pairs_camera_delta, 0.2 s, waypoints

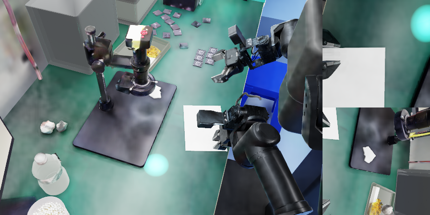R 180 -138 1090, -83 28 49, 12 -77 63, 107. L 192 119 988, -25 48 84, 3 -86 50, 23. Camera 889, 1 -63 -78

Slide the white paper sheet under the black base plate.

L: position x=+1 y=+2 z=-1 rotation rx=-0.1 ry=+0.0 rz=-0.1 grip=+1
